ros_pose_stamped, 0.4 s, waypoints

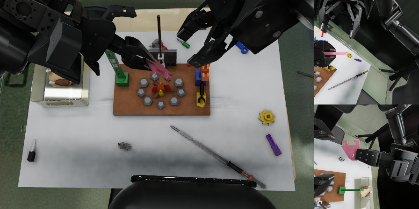R 388 -19 347, -38 70 -61, 92 24 -31, 68. L 362 58 354, -21 -78 -59, -58 58 -57, 6. Camera 137 8 821, 29 6 -96, 1 -100 -6
right_pose: {position: {x: 0.3879, y: -0.0187, z: 0.3471}, orientation: {x: -0.599, y: -0.667, z: -0.146, w: 0.419}}
right_gripper: {position: 0.0677}
left_pose: {position: {x: 0.3618, y: 0.0576, z: 0.3536}, orientation: {x: 0.233, y: -0.861, z: 0.392, w: 0.227}}
left_gripper: {position: 0.0058}

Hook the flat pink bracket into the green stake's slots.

right_pose: {position: {x: 0.3091, y: 0.0466, z: 0.2926}, orientation: {x: -0.559, y: -0.636, z: -0.167, w: 0.505}}
right_gripper: {position: 0.0682}
left_pose: {position: {x: 0.3106, y: 0.1072, z: 0.3687}, orientation: {x: 0.493, y: -0.760, z: 0.376, w: 0.195}}
left_gripper: {position: 0.0000}
